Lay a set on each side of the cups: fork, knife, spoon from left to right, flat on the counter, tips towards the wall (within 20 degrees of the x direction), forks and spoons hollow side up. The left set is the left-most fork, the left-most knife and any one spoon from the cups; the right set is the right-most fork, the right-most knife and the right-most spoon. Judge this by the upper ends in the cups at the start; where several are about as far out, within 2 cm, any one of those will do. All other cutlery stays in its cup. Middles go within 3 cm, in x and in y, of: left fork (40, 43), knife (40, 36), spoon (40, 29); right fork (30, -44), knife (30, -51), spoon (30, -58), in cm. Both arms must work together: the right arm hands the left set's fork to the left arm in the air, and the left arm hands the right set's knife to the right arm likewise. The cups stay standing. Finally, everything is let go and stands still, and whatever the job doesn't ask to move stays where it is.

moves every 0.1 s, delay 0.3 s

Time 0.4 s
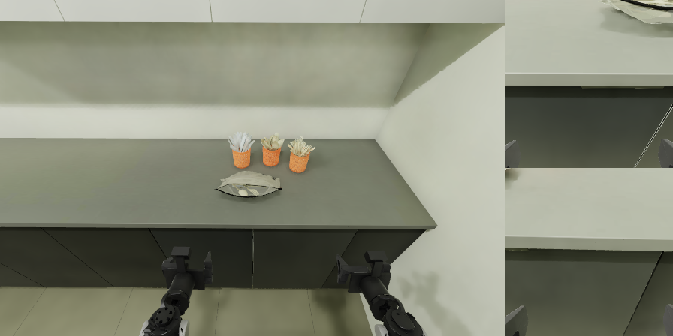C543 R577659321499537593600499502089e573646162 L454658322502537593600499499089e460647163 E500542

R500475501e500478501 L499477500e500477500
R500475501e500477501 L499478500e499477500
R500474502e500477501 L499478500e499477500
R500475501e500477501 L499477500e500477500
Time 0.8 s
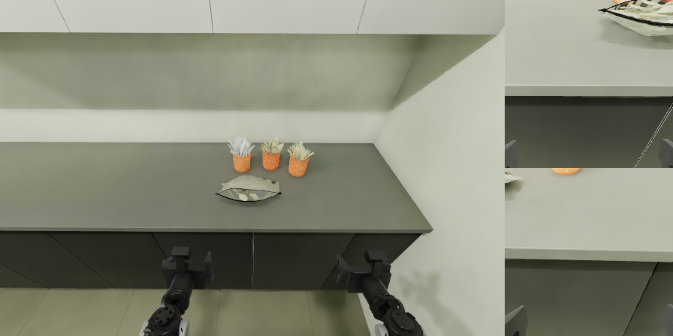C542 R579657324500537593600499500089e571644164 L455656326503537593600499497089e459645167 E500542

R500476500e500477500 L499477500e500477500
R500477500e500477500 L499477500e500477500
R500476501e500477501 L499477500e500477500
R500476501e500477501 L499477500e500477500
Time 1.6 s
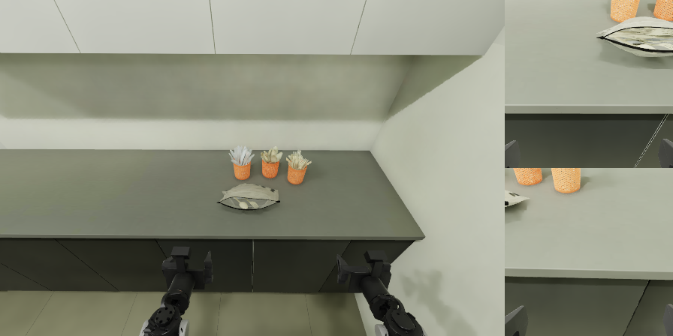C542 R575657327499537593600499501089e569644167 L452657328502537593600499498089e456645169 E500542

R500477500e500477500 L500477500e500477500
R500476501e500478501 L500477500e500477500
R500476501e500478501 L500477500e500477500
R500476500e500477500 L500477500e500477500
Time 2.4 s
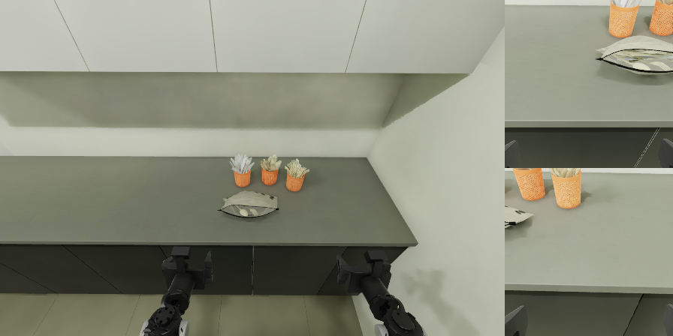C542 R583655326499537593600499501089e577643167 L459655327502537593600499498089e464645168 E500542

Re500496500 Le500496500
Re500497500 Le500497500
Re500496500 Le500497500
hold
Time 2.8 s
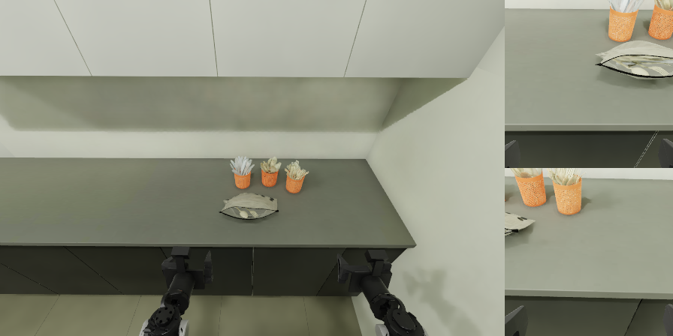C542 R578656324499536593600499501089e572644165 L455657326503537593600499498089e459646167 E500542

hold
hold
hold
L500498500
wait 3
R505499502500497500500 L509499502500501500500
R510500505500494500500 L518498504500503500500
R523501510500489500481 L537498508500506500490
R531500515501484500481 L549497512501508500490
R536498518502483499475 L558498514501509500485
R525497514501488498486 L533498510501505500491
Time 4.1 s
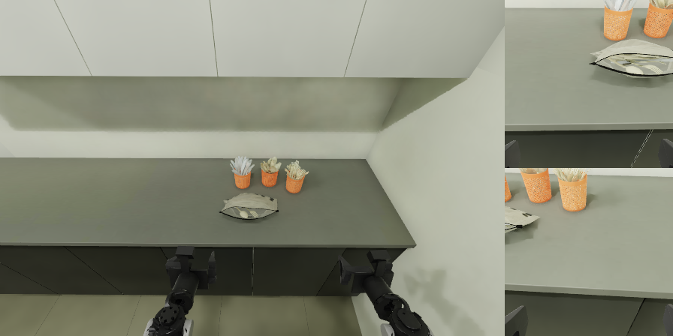C542 R580657324493538592600501507085e577644166 L460657326505538592600499495087e460646167 E500542

R523498514501488499492 L535497510501506500495e497504515
R513497509501491501500 L520497507500503500500e495502510
R519500511501490500489 L539499509500507500491
R525497513501489499489 L547498513501508500491
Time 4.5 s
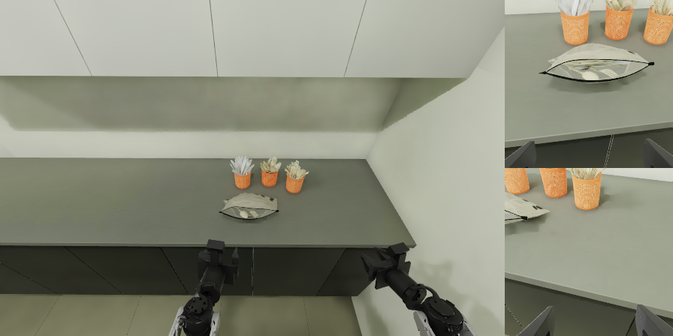C542 R592658329475537589596501527053e597644172 L479656330514537592599499485069e461648173 E500542

R519498511501490499492 L561498515501510500486
R516494509501496498500 L563497516501510500492
R503495504 L555496516501508500487
R496498502e501499503 L532496511501505500493e496504522
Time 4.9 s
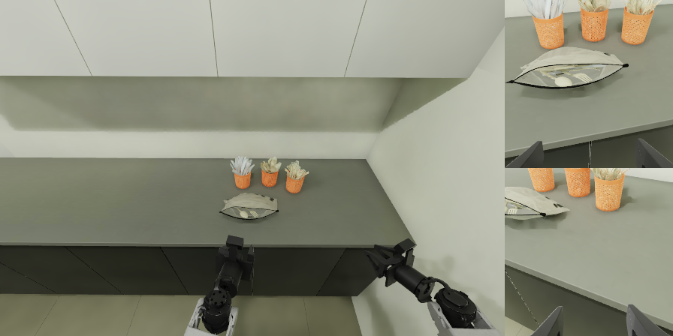C542 R598660332461537584591502541041e607642177 L495657333523537590597499475057e461650178 E500542

R498497502 L531496510501505499500e496503522
R499497502 L524499507500504501500
R499496502 L520500507500503501500
R499496502 L511497504
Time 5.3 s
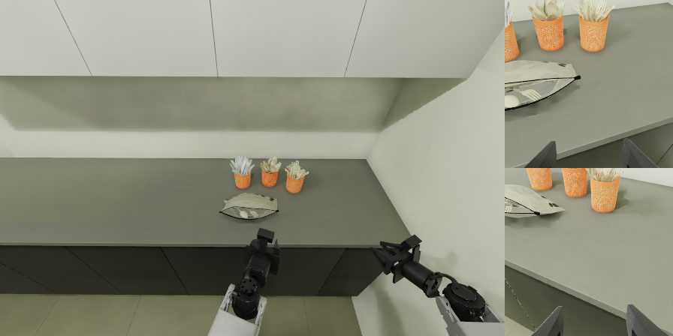C542 R601659333460537584590500543041e611641179 L515656338533536587594498465042e465652187 E500542

R499497502 L504497502
R500498501 L501498501
L500498501
hold
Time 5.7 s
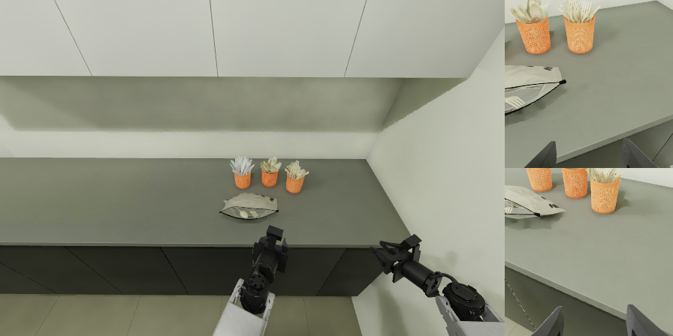C542 R601659334460536584590501543041e611641179 L521657339536536586592499462042e464653191 E500542

L500498501
L501498500
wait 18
B505502501
B509503502
B514505502
B518506502
B519506502
B520507502
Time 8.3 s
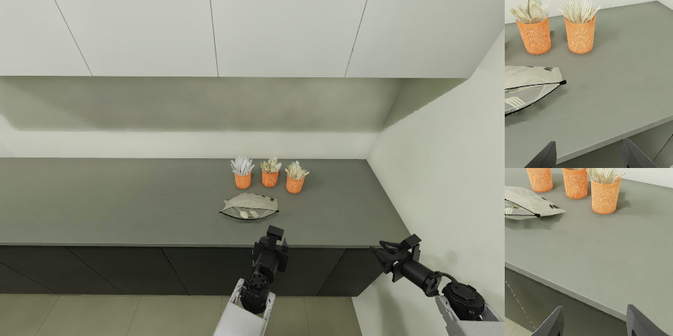C542 R600659334460536584590501543041e611641180 L521657340536536586592499462042e464653192 E500542

B519507502
B519507502
B519507502
B519506502
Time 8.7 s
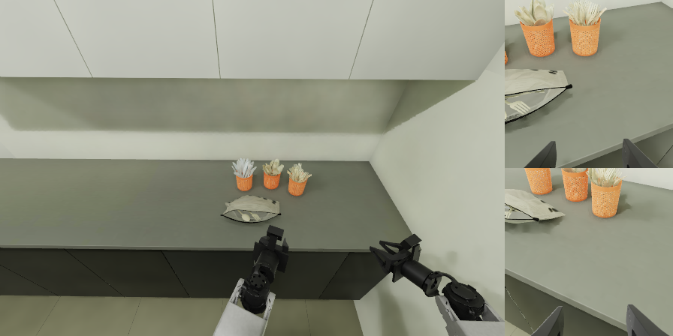C541 R600658336460536584591501543041e610641182 L521656342536536586592499461042e463653195 E500542

B520506502
B520506502
B520506502
B520507502
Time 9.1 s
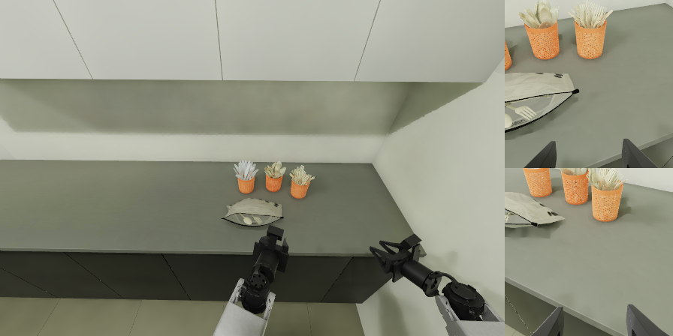C542 R602660335460536584590501543041e612643180 L523658341536536586592499461042e465655193 E500542

B519507502
B519507502
B519507502
B519506502
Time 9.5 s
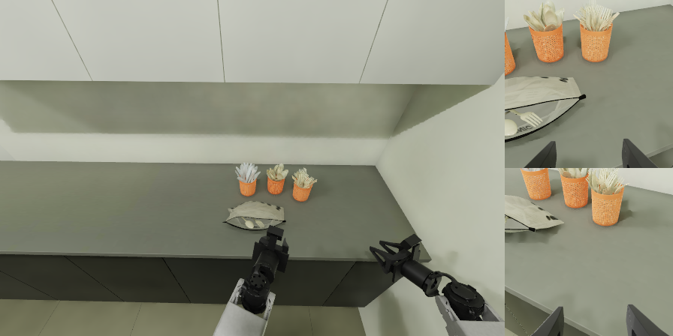C542 R603661335461536584591501542041e612644181 L523659342537536586592499461042e465656195 E500542

B520506502
B520506502
B520506502
B519507502
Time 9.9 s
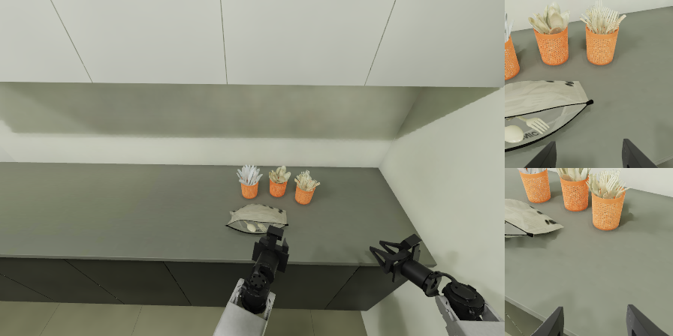C542 R600658335460536584590501543041e611641181 L521657341536536586592499462042e463653194 E500542

B519507502
B519507502
B519507502
B520506502
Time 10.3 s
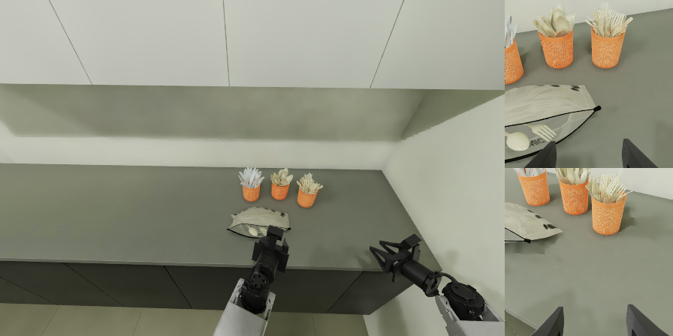C541 R600660339460536584590501543041e610643185 L521658345536536586592499462042e463655197 E500542

B520506502
B520506502
B519507502
B519507502
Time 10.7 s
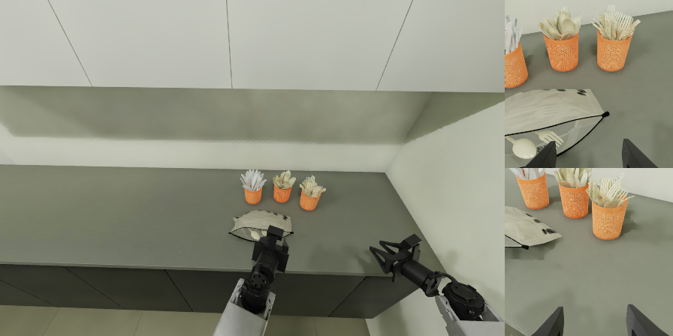C542 R604658336459536584590501544041e616640182 L524656341535536586593499463042e468653193 E500542

B519507503
B519506502
B520506502
B520506502
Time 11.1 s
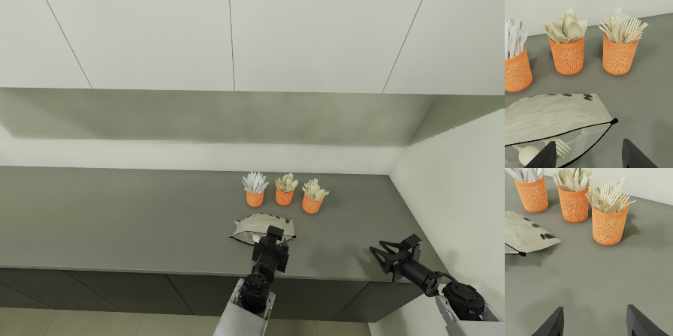C541 R598657336461536584591501542041e607639181 L519655342537536585592499461042e460652195 E500542

B520507502
B520507502
B519507502
B519506502
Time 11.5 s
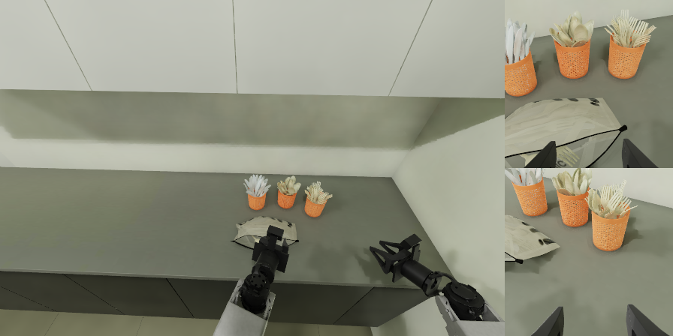C542 R603656337459536584590501543041e614638183 L524654342536536586593499462042e467650195 E500542

B519506502
B519506502
B519507502
B519507502
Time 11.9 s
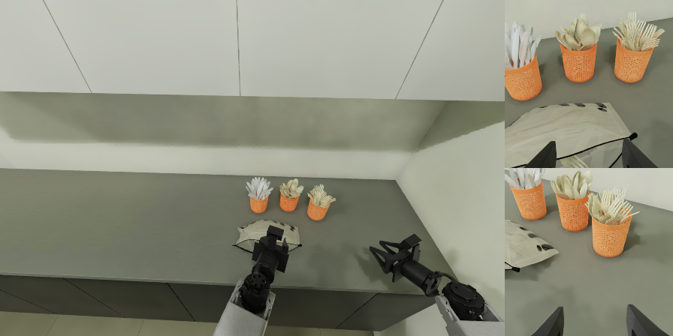C542 R602658334460536584590501543041e613641180 L523657340536536586592499462042e465653192 E500542

B520507502
B520506502
B520506502
B520506502
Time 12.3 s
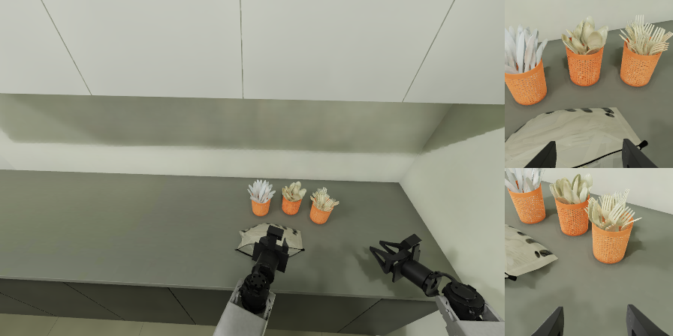C542 R602660335460536584590501543041e612643181 L522658341536536586592499462042e465655193 E500542

B519507502
B519507502
B519507502
B519506502
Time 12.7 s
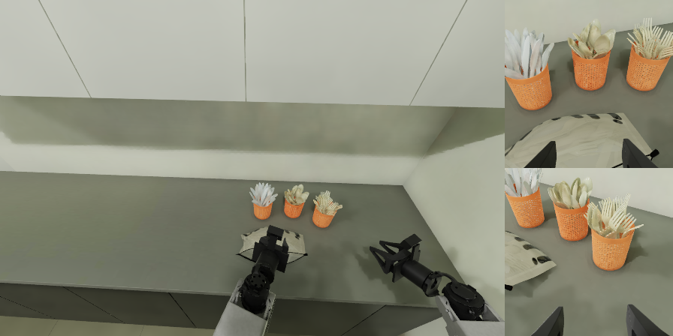C542 R602660335459536584590501544041e613642180 L523658340536536586593499462042e466654192 E500542

B519506502
B520506502
B520506502
B520507502
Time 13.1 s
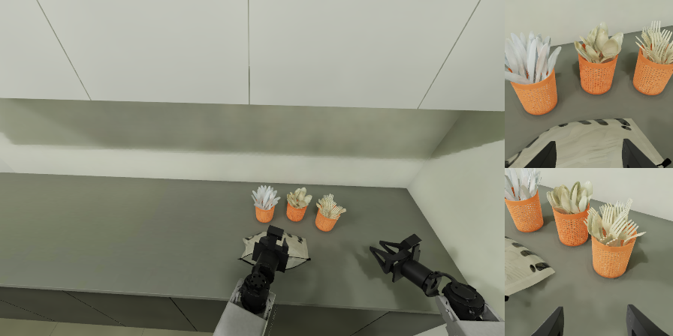C541 R603659337458536583590501544041e616641183 L524657341535536586593499463042e469653193 E500542

B520507502
B519507502
B519507502
B519506502
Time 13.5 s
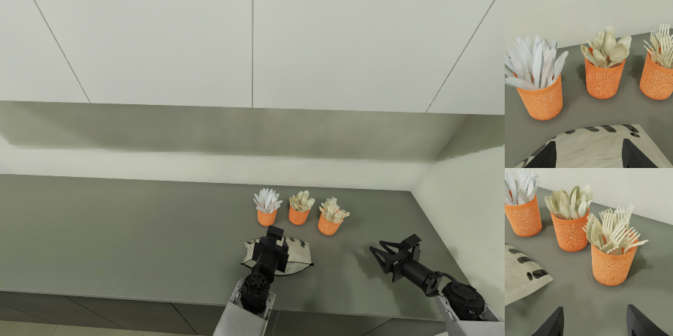C542 R600658335459536584590501543041e612641180 L521657340536536586593499462042e464653192 E500542

B519506502
B520506502
B520506502
B520507502
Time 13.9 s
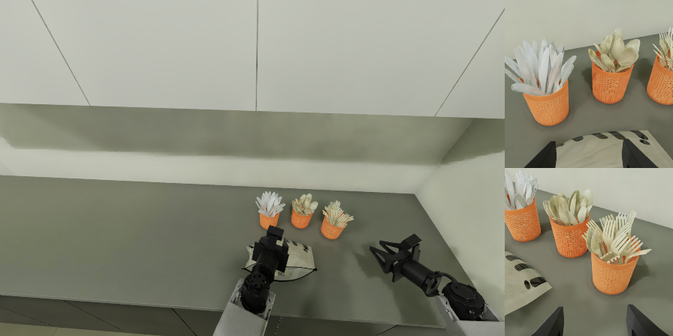C541 R600654336460536584590501543041e610636181 L521652341536536586592499462042e463648194 E500542

B519507502
B519507502
B514505502
B510503501
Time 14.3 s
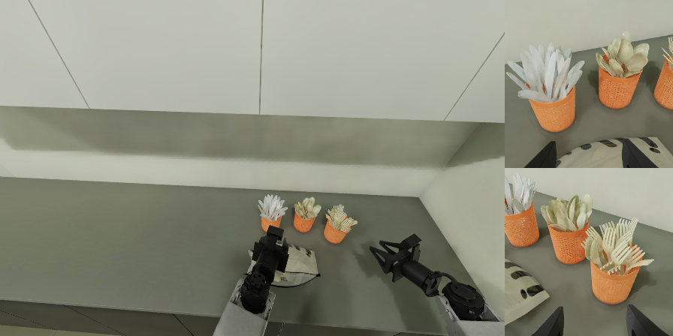C542 R599658334460536584591501542041e609641180 L520657341537536586592499461042e462653193 E500542

B506502501
hold
hold
hold
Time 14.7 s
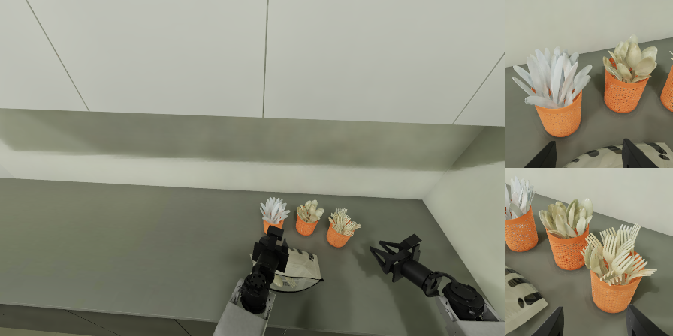C542 R605657338460536584590501543041e615640184 L525655344536536586592499462042e468652196 E500542

hold
Re500498500 L500499500500500500495e492499503
Re500498500 L500499500500500500495e485500506
R504502503501496503500 L506501504498498497492
R504502503501496503500e505498506 L502502505499497498500e498500507
R505501503e504498505 L504500503e492500508
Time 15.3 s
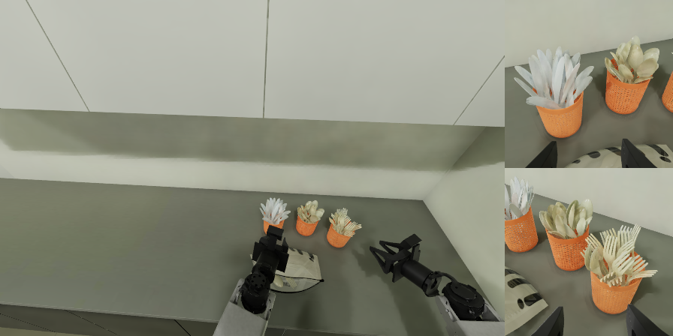C542 R601660332460536584590501543041e612642178 L522658338536536586593498462039e464655190 E500542

R501497502e501499501 L505498499e482500510
R504501504500497503500 L505502504498497497500
R504502504500497503500e505498508 L503502505498497498495e499500508
R505501504e504498505 L506500502499499498495e493500509
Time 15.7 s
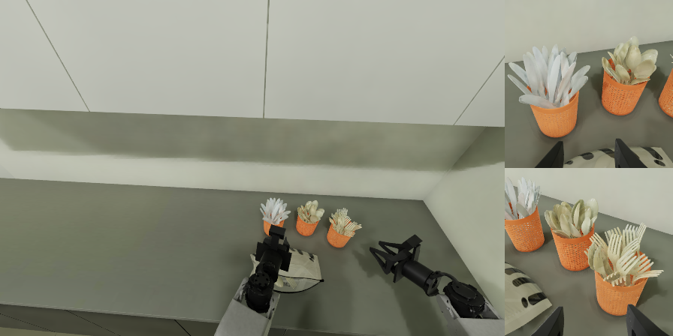C542 R601662332455535582588504547041e613642179 L524659338535537586593495464033e462655193 E500542

R501497501e502498501 L505497500500501499492e483500511
R512509511501492507500 L509505508497495496494
R512509510501492507500e512498521 L508505509497495496500e508500510
R518507511500498502500 L518504508497496494500
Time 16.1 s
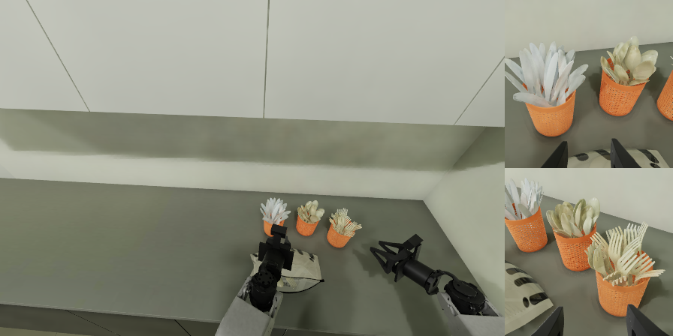C542 R602663333452534581587506549041e615642182 L526660339534538586594492466027e461656195 E500542

R504496504e503498505 L515499503499499495500e503499509
Re501499502 L502501503e492499510
Re500499501 L501498501e483499512
R510510509500492506500 L510505508497496496500
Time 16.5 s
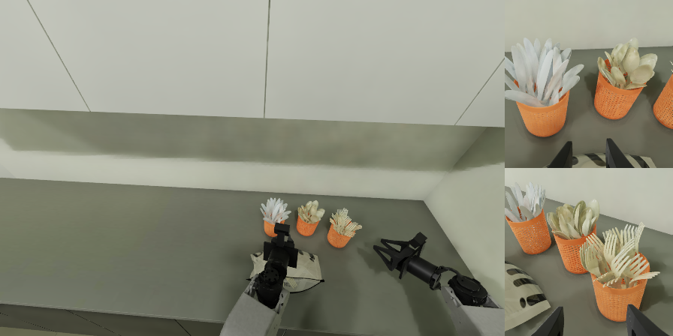C542 R607665336445530578583510555041e618642186 L529662341532539586595487471022e462656199 E500542

R510510508500492506500e509498521 L509505509497495496500e508499511
R517508512500497502500 L518505507496496495500
R507495506e503498508 L514498503499499496500e503499510
R502498503e501498503 L502501503e492499510
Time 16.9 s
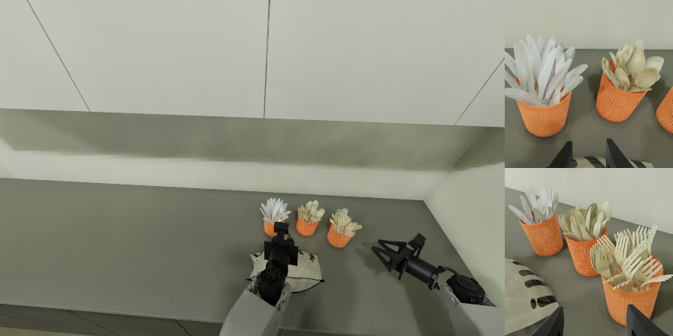C542 R606668337438527574579515560041e618642189 L530664344529540587596484476022e460656202 E500542

R509509509500495505500 L513507511497495495500
R508508508500495505500e505499520 L511508510497496497500e508499514
R517510515500495505500 L518508510496496495500
R509501510502496503500e505498519 L514498505499498496500e502499513
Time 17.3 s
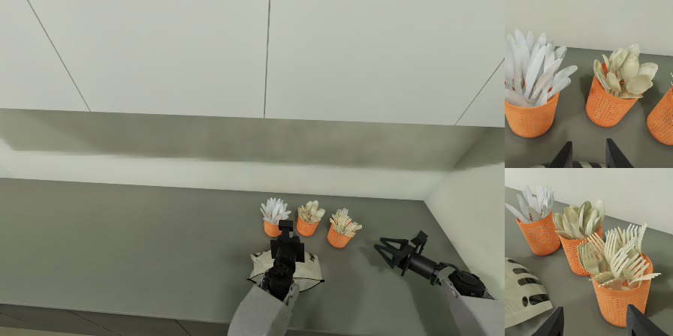C542 R609669339435524572576516563041e621642194 L534665345529540587595478479022e464656205 E500542

R509501508e504498512 L504502504e492499513
R507505509501496503500 L515507511497496495500
R505507506500495504500e502498519 L510508511497496496500e508498515
R514511514500495505500 L515508510496495495500
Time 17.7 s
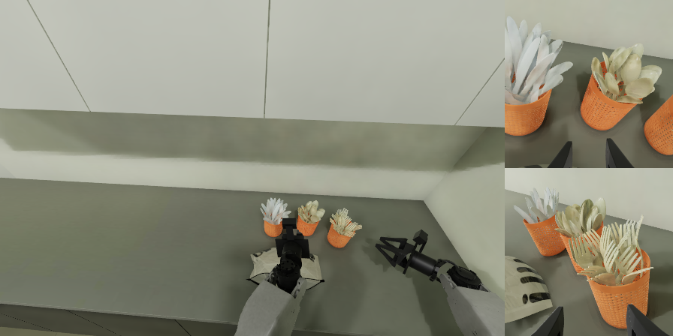C542 R614673343430520568571521567041e622642203 L539667348526542587595473484022e468656210 E500542

R510503511501495504500 L514498504499498497500
R514508518501496504500 L519513518496495494500
R508508518501493506500 L516511515496496495500e512496520
R506507516500495505500 L511504508497498497500e501497518
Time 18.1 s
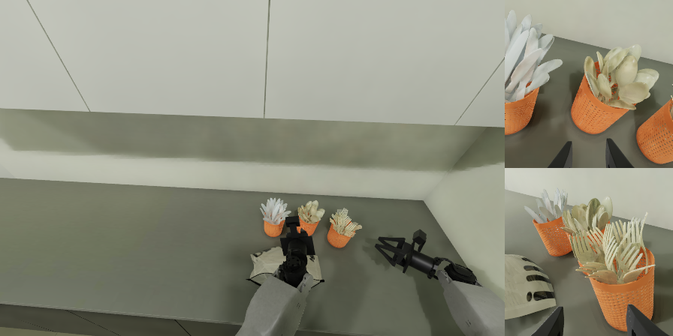C542 R615677344423515563564525573041e623642210 L543670352524543587594468489022e470656215 E500542

R510511526501491509500 L518503516498496495500
R502512525502490509500 L512516526497494495500
R497515530501491508500e487485574 L516520526495495496500
R488507528501494506500e488488557 L517504518499499497500e501493529
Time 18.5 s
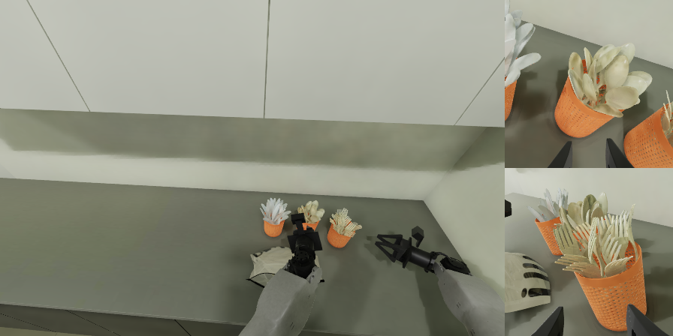C542 R618681349418510556556528578041e623641224 L549673356524545586592462494022e476655220 E500542

R485501525501496504500e490491539 L510503515e491495528
R487496518e494494521 L499504513
R492495510 L490507513
R496499502 L496505504
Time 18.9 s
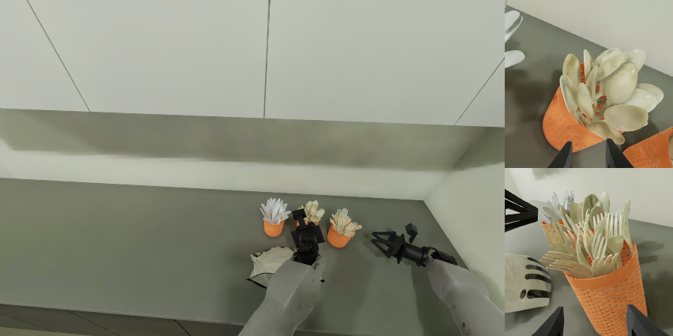C542 R617686356413504549548532582041e620638239 L556678364522546586590457500022e482653228 E500542

R499502499 L500503500e488498512
Le487498510
L497500502
L492500504
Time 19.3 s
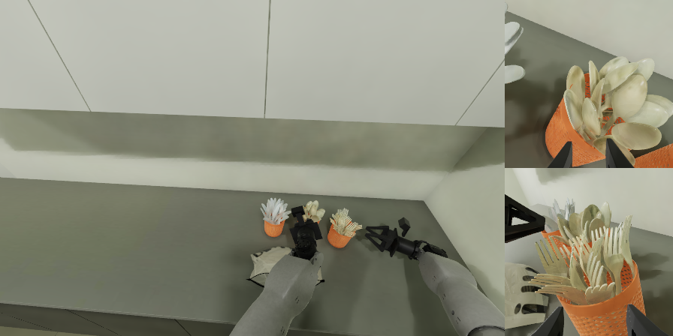C542 R614684360412502548546531583041e618638245 L554680368521546586591458501022e479652233 E500542

L496501501
L499501499
hold
hold
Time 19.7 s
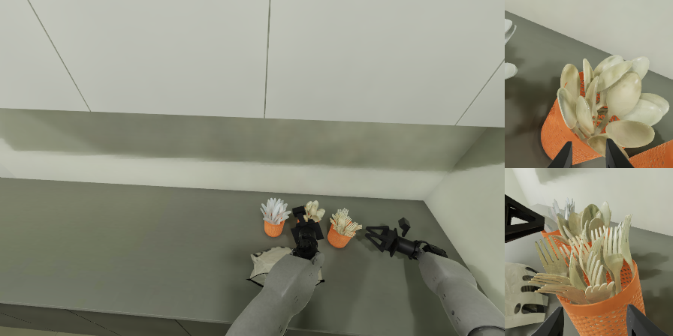C542 R614684359412502548546532583041e618638245 L554680368521546586591458500022e477652235 E500542

hold
hold
hold
hold
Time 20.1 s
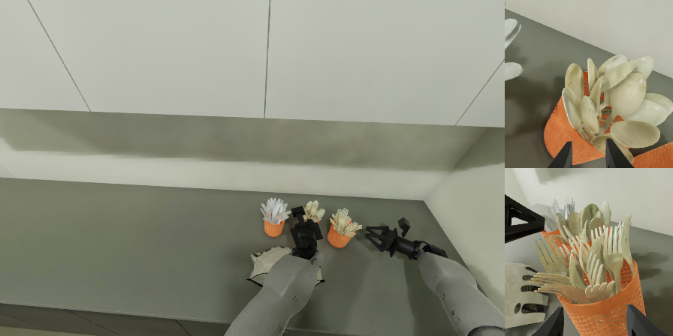C542 R614685359412502548546532583041e618638245 L554680368521547586591458501022e477652235 E500542

R499500501501500500495 L501500500
R499500501501500500495 L502501501
R497500503501499500494 L504503503
R494498506 L507503505e498496512
R493495508 L506502507500500500495e496495515
R494495506 L505499509501501500495
R496496504 L498498509
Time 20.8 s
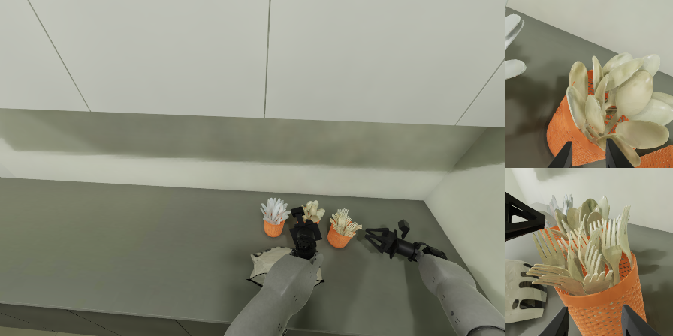C542 R614687359413502549547531583034e618638245 L554683369520547586591458502022e476652236 E500542

R498496503 L498501504
R498495503e505495501
R499495503e505495501 Le496498504
R501495502 Le496498504
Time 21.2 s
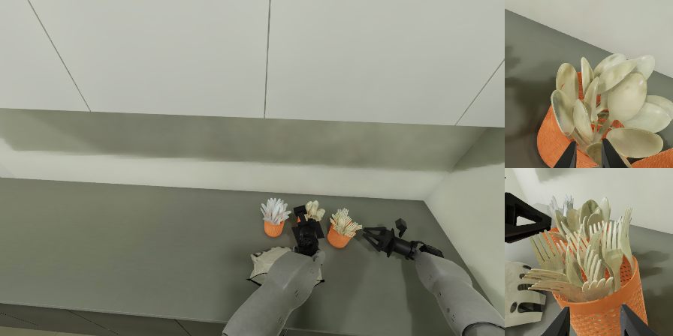C542 R612687360412502548546531583033e617638246 L556683371521547586591458501016e476651241 E500542

R504493503 L499498501
R500495502 L499498501
R499498501
hold
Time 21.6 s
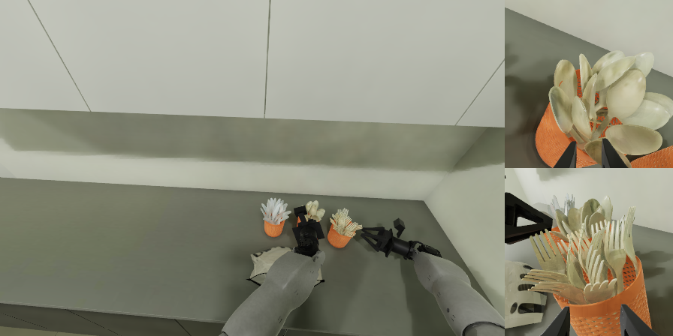C542 R611687360412502548546531583033e618637246 L557683371522547586591458500016e475651241 E500542

hold
hold
hold
hold
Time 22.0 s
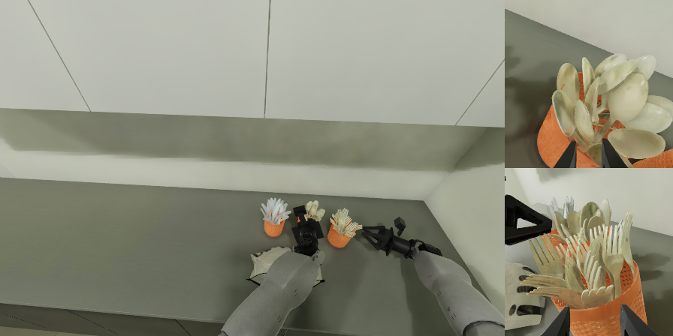C542 R611686361412501548546531583033e618637247 L556683371521547586591458500016e475650241 E500542

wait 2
R498498501 L500500501
R496498502 L501501503
R493499504 L502503507
R490499506 L503503510
R489498507 L503502511e500493515
R488498507 L506500510e500493516
R491499505500500501495 L504499509
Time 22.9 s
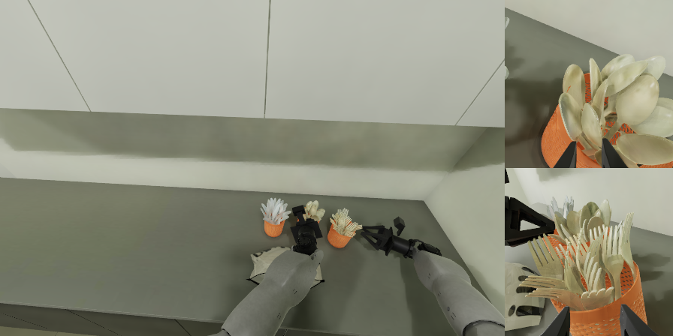C542 R610686362412502548546530583033e618637247 L555685373520547586591459501016e475650243 E500542

R495499503500500501495 L500499506
R498498502501500500492e503496502 L499500502500499500495
R499499501500500500492e505495501 L500499500501500500495
R500499501500500500492 Le495497505
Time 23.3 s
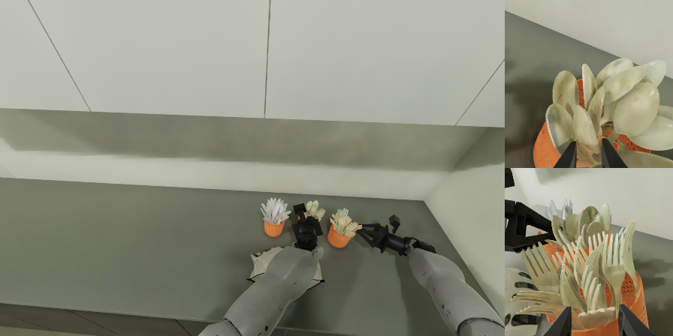C542 R607685364412501548546530584029e617637248 L557686376521547586591458500016e475648247 E500542

R503498501500500499492 Le495497505
R501498501500500500495
R499499500500500500495 L498498502
R499499500500500500506
